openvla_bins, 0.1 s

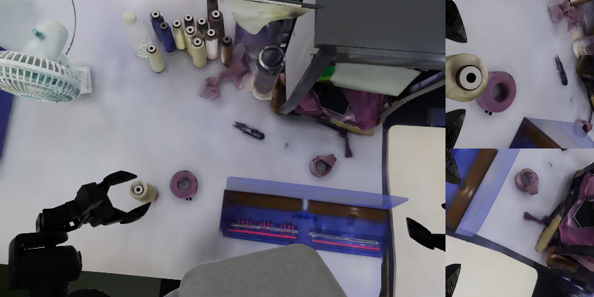R 486 151 775, -19 -29 94, 94 -32 8, 92. L -220 115 887, 66 -22 72, 51 83 -21, 80. Camera 980, 0 -25 -97

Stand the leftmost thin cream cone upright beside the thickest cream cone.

128 128 128 128 128 128 255 127 128 128 128 128 127 233
